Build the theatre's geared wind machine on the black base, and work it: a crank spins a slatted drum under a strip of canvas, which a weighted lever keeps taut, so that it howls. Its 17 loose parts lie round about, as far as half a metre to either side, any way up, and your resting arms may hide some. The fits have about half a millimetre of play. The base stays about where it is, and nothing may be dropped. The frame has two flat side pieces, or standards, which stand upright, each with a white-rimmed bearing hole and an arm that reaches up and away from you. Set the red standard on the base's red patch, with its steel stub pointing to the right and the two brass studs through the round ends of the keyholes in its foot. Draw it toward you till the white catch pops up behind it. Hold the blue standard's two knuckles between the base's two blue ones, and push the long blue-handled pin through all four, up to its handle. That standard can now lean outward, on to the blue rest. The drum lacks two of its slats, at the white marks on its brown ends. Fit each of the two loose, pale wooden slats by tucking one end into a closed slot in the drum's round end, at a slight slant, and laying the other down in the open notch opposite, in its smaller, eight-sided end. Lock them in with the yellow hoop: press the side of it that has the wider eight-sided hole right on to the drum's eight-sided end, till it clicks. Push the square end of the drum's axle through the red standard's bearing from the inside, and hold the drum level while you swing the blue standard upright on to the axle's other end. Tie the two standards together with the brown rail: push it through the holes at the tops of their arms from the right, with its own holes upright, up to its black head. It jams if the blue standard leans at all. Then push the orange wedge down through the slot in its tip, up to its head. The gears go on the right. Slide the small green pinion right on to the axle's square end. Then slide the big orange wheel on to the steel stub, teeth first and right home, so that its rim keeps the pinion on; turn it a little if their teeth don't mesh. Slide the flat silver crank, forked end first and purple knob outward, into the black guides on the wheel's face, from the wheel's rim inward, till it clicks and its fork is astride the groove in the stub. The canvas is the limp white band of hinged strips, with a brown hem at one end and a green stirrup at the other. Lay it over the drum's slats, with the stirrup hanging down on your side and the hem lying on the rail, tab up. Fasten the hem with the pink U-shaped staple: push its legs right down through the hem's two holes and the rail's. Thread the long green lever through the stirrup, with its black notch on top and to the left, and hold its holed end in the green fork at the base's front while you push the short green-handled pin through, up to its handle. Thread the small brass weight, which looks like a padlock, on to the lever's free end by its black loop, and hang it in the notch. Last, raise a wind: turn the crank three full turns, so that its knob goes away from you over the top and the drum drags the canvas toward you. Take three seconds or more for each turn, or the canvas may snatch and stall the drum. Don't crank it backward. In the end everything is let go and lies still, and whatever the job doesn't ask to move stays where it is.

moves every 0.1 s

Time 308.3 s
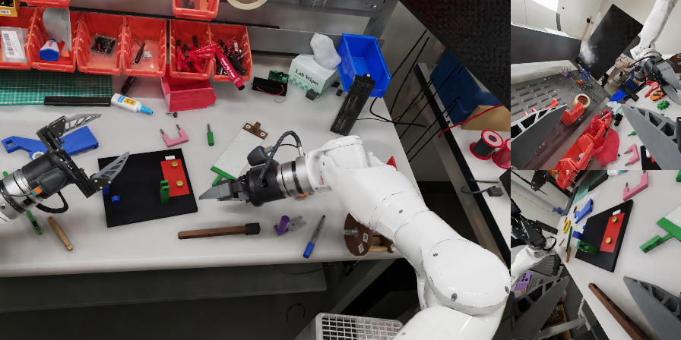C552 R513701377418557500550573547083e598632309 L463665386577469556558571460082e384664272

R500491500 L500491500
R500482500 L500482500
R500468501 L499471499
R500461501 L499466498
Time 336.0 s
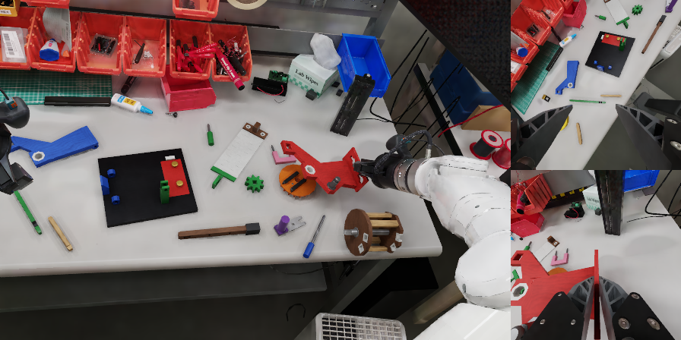C552 R597698411468571563595525521006e597608299 L431659358512592537565521427063e427570253

R469494494499495508495 L516501503504509505493
R462493492498494510495 L520501503504511506495
R476495495499496506495 L512500502502507504500
R476496495499496506495 L513500502503507503493
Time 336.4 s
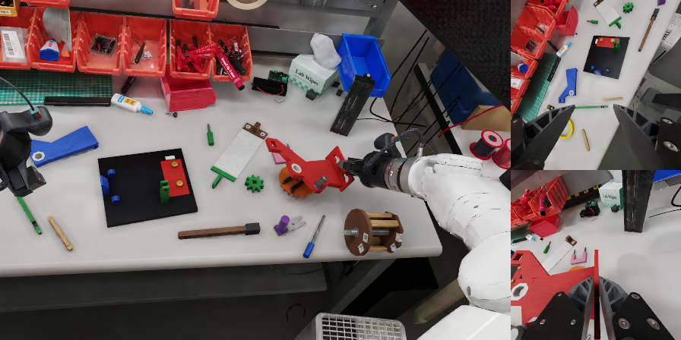C552 R586696408457568559590535526006e598608299 L437659359511591540555528421056e428570252

R468495493499495508495 L516501503504509505493
R462494492498494509495 L520501503504511506500
R476497494498496506495 L512501502503507503500
R476497495499496506495 L512501502503507503493
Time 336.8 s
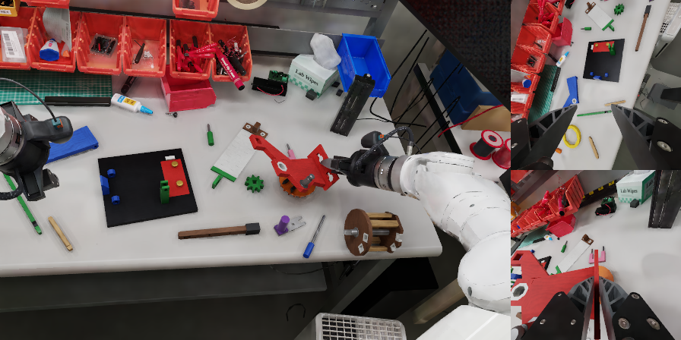C552 R574694406446564555584544531006e598608299 L443659360510589544543536417050e429570252

R468496492498495508495 L516501503504509505493
R461495491498493510495 L520501503504511506500
R475497494499495506495 L512500501502507504500
R476498494498496505495 L512500502503507503494
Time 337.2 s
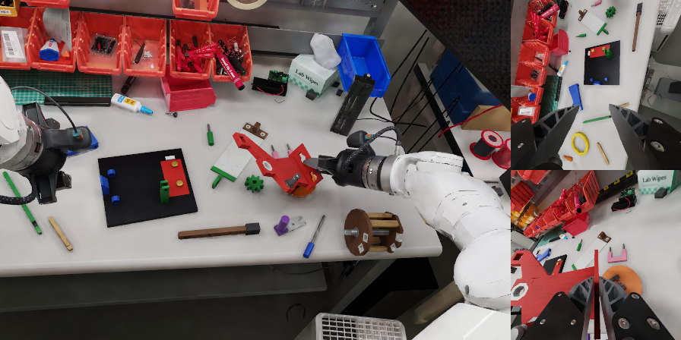C552 R563692404437559550577553536006e597609300 L448659362510588547531542415043e431569252

R468495492498495508495 L516501504504510505494
R460494491498493510495e501507504 L520502503504511506500
R476499494498496506495 L513501502503506503500
R476498494498496506495 L513501501503507503494
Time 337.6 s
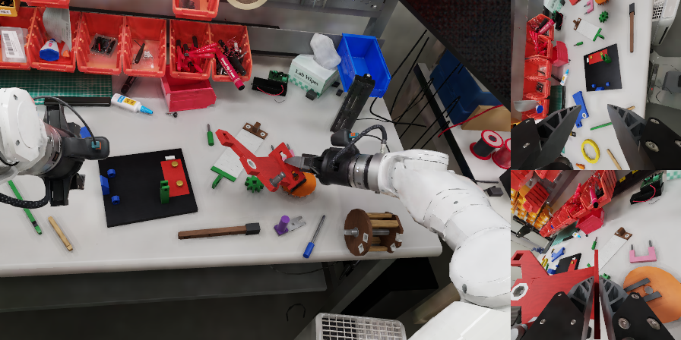C552 R552691401428553543569561539006e597611302 L454659363511586550518548414038e432569252

R469496492498495508495 L516501503504510505494
R462494491498494509495 L519501503504511506500
R475498493499496506495 L512502501502506504500
R475497493499496505495 L513502502502507504500
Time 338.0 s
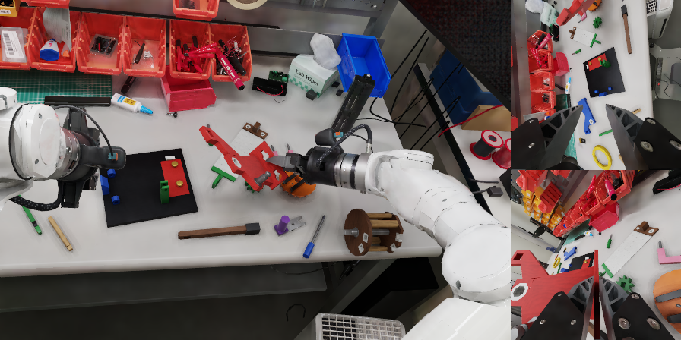C552 R541689398420547538560568542006e596612304 L460659364511584553504553415034e433568252

R468496492498495507495 L517501504504510505500
R460494490498494509495 L520502503505511505500
R476498493498496505495 L512502501502506503500
R476498493498496505495 L515502502503508505500
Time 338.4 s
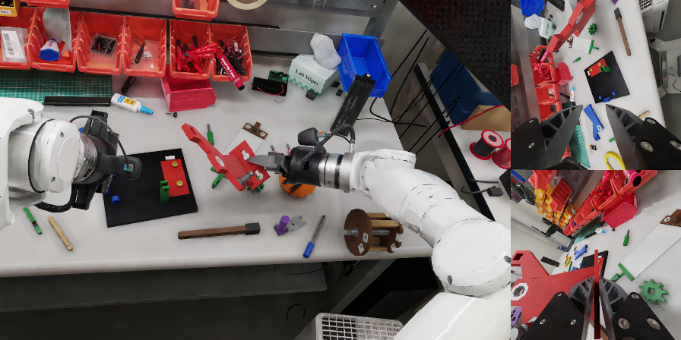C552 R529687396414540532551574544006e594614307 L466660366513582556491558419034e435568253

R469495492498496506495 L522501505505513507500
R473497493499496505495 L519502502504510505500
R478498494499497503495 L519502502504511505500
R479497494499498503495 L526502504506515508500
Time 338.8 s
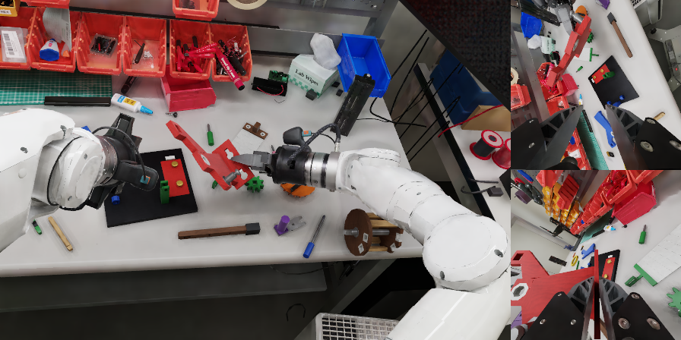C552 R520685394411535528545577545006e592615309 L475660368516578560472562427034e438567255

R484497495 L530502505506516509500
R493500497 L530503505506516509500
R498501500 L532502506507516508500
R498500499 L534502506507516508500
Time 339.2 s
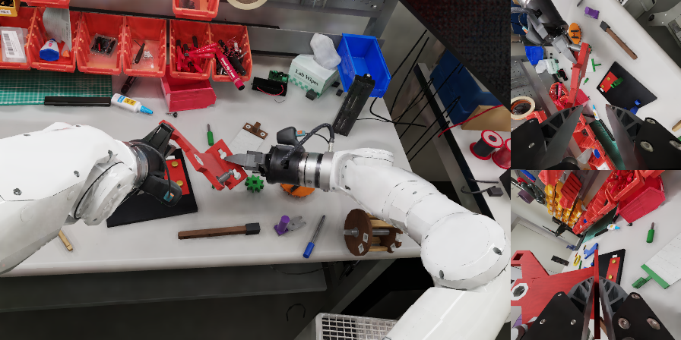C552 R518685393410534527543578545006e592614309 L487661370520575564449563442034e443567259

L532504507505514507500
L528505509504511506500
L520504507503508504500
L516505506502505503500
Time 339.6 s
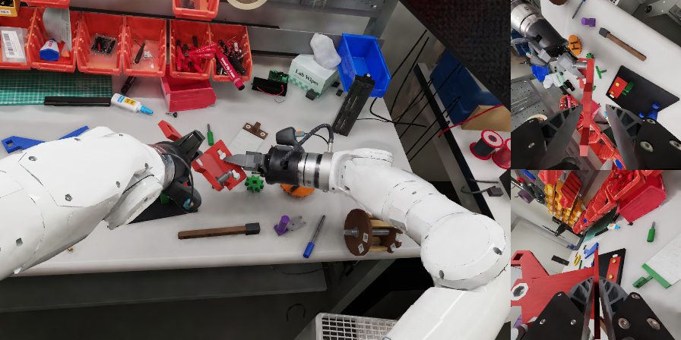C552 R517685393410534527543578545006e592614309 L497662373524573564437562453034e449567264

L513505507502503502500
L512505506501503501500e504502512
L509504505501503501500e501502510
L506502504
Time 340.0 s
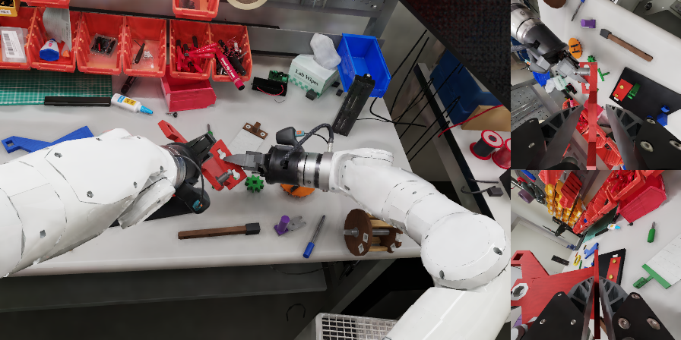C552 R517685393410534527543578545006e592614309 L501664375525572564434561457034e451568268

L505502504
L504504505
L504505505
L503505505
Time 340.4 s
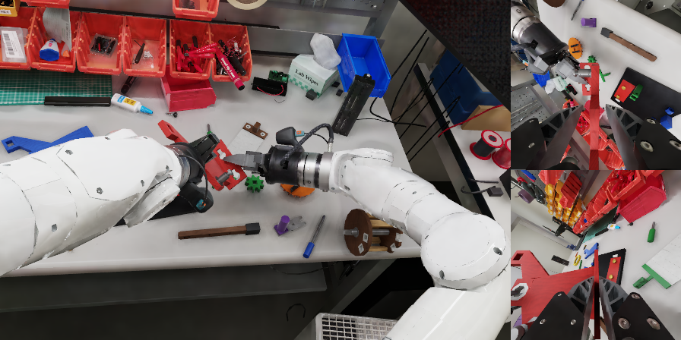C552 R517685393410534527543578545006e592614309 L502666377525572565434561457034e452568270

L502502503
hold
hold
hold
L501504504500501500500
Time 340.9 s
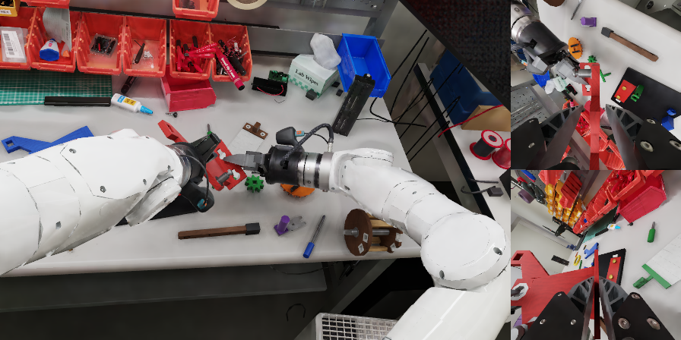C552 R517685393410534527543578545006e592614309 L503667377525572565434561458034e453568271

L502508508
L501512510500501501500
L502512510
L501509507
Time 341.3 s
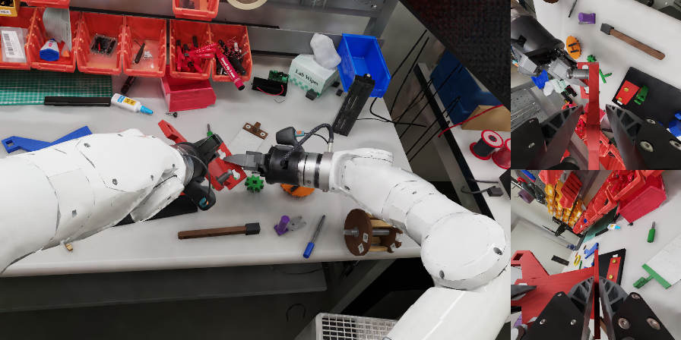C552 R517685393410534527543578545006e592614309 L504671381526572564433561458034e455570276

L501507506
L501506506
L501506506
L500504505
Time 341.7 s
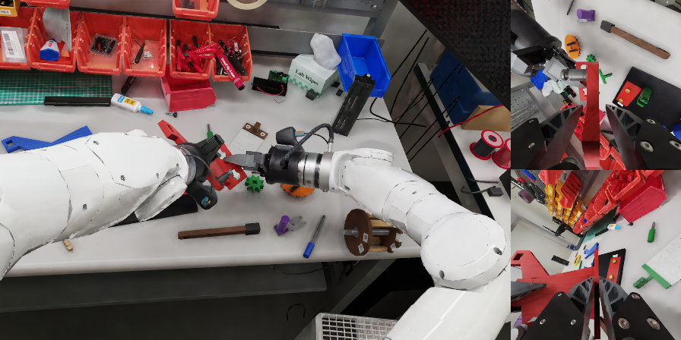C552 R517685393410534527543578545006e592614309 L505673383526572564433561458034e456571279

L500504505
L501505505
L501504504
L500502503
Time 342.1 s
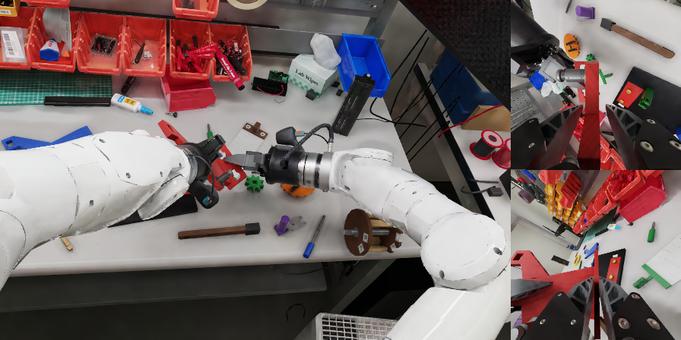C552 R517685393410534527543578545006e592614309 L505675384526572564433561458034e457572281

L499500502
hold
hold
L499500500500501500467
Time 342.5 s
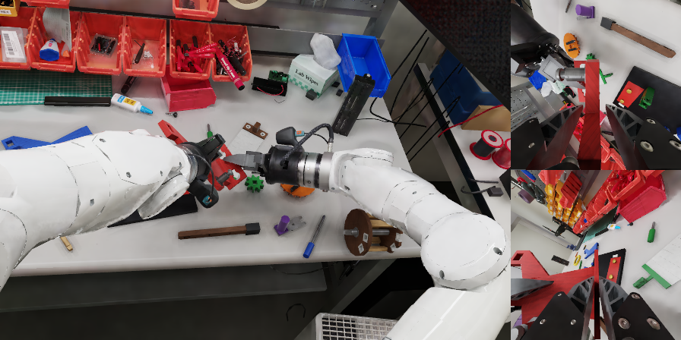C552 R517685393410534527543578545006e592614309 L505675385526572564432561459027e457572281

L499500500500501500467
L500501500499500500481
L500501500499500500489
L500501500500500500489
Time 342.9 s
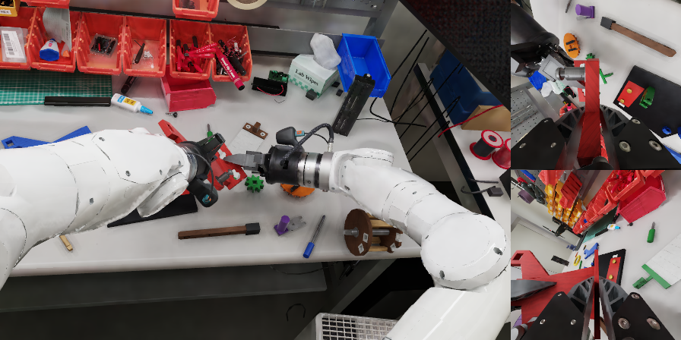C552 R517685393410534527543578545006e592614309 L505675385526572564432561459012e457572281

L500501499500500500489
hold
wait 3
R500500500500500500514
R500500500500500500514
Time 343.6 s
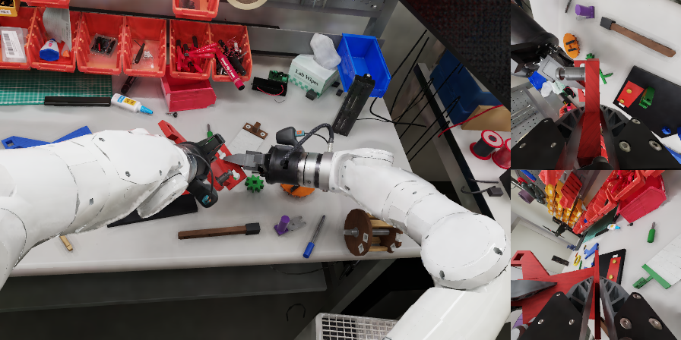C552 R517685393410534527543578545013e592614309 L505675384526573564432561458012e457572281

R500501500500500500510
L501497502
L501497502
L500498501
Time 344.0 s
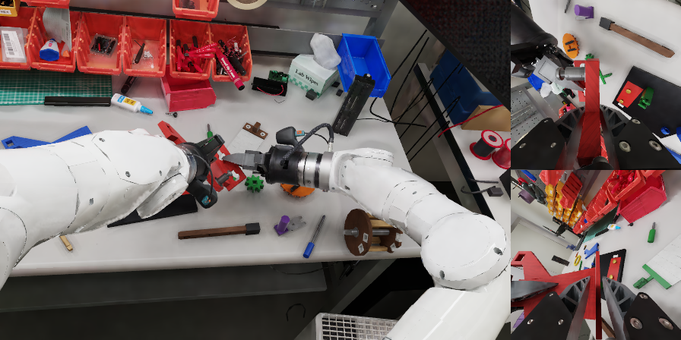C552 R517685393410534527543578545018e592614309 L505675384526573564432561458012e457572281

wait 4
R504498499
R508497498
R514494496
R518493495
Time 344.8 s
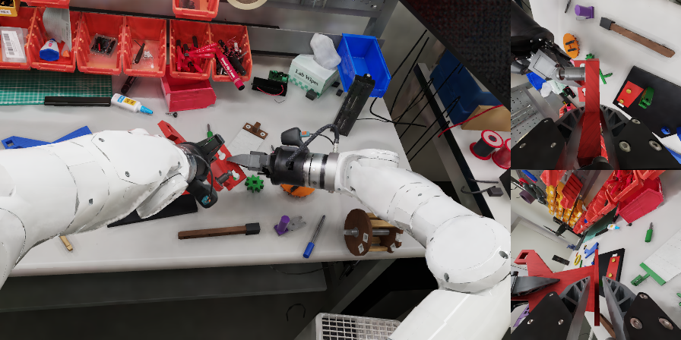C552 R521683392410534527543578545018e593614307 L505675384526572564432561459012e457572281

R520492495
R520493495
R516494496 L498493507499501501490
R513494498 L496487513
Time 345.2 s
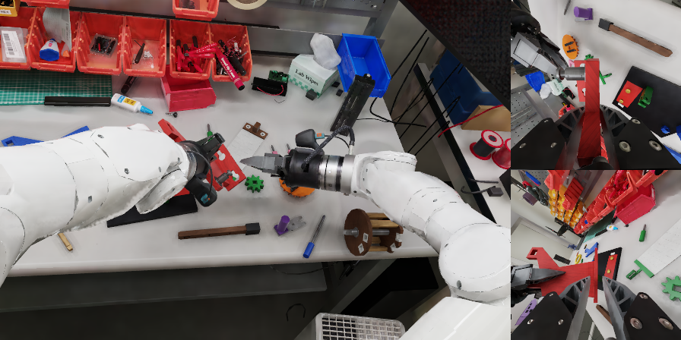C552 R527681390410534527543578545018e596613304 L505674386526573563431560459012e456572282

R508496499 L491479524498501503490
R504498500 L489478526496502506490
L492481522498501504490
L492484521497502505490
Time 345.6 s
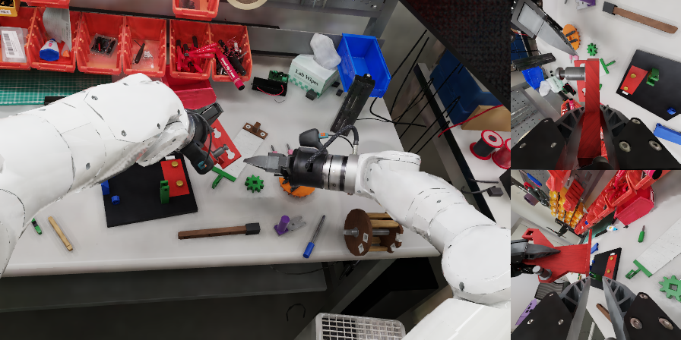C552 R528680390410534527543578545018e596613304 L501666394523578558426553458012e456573285

L488486524493504508490
L488482527496503507490
L487487526495504509490
L485494525491506512490
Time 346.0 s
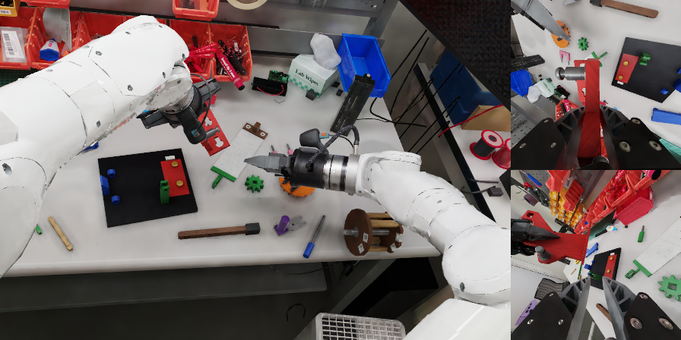C552 R528680390410534527543578545018e596613304 L496662402516586548417538458012e457578294

L483502524490507513490
L485509520490507514490
L487522511491506513490
L490530505492506511490
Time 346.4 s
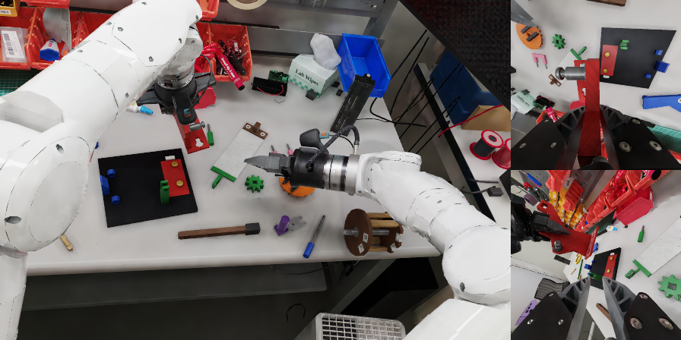C552 R528680390410534527543578545018e596613304 L489668408503594534408516463012e461590307

L493521501494504508490
L496522499496503506490
L497525497497503505490
L495531494495503505490e498513510
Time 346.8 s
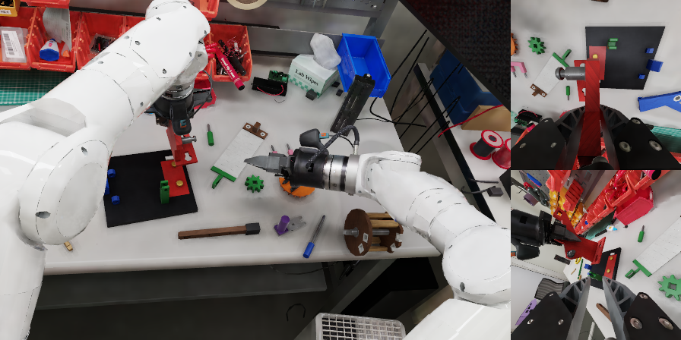C552 R528680390410534527543578545018e596613304 L486678407495596527406505467012e463596312

L497525494496502504490e495510508
L501519496
L501515496
L499514496499500501490
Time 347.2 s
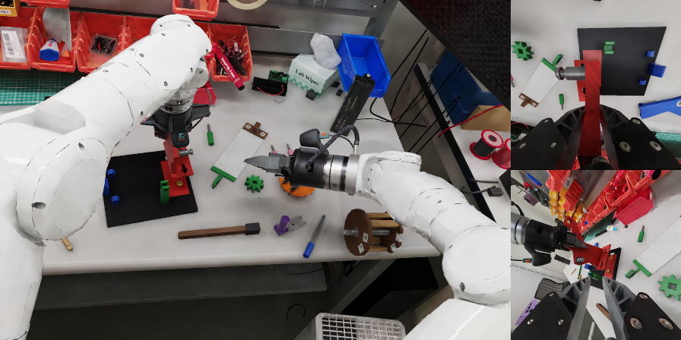C552 R528680389410534527543578545018e596613304 L486686406493597525405502468012e462598314

L498511497
L499506498
L500506498
L500507500e496504504
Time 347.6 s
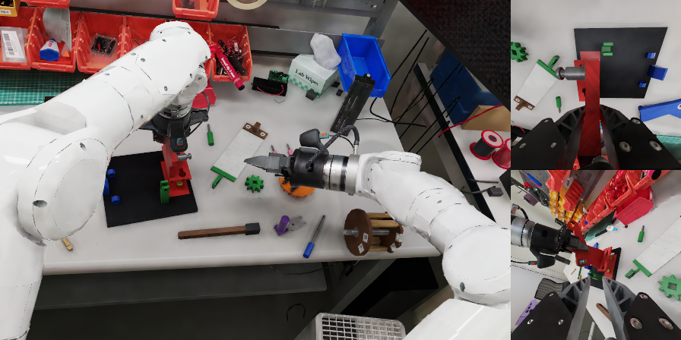C552 R528680389410534527543578545018e596613304 L485688405493597525405501468012e462598314

L500508499499501501490e495505504
L502509497
L502506499
L501503500
